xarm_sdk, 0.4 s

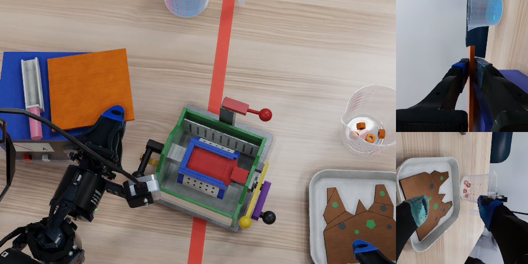R 195 -205 88, 82 35 -44, 47 2 88, 52. L 349 128 108, 97 -23 -5, -6 -2 -100, 4. Camera 57 -20 913, 33 4 -94, 13 -99 0
right.set_servo_cartesian([195.2, -205.3, 88.5, 116.5, -8.7, 108.9])
right.set_gripper_position(484)
left.set_servo_cartesian([349.2, 128.0, 108.5, -93.1, -2.1, -103.2])
left.set_gripper_position(37)

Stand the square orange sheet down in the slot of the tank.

right.set_servo_cartesian([195.4, -201.5, 103.9, 115.1, -9.8, 109.2])
right.set_gripper_position(492)
left.set_servo_cartesian([347.9, 127.7, 105.3, -94.3, -2.5, -103.3])
left.set_gripper_position(0)
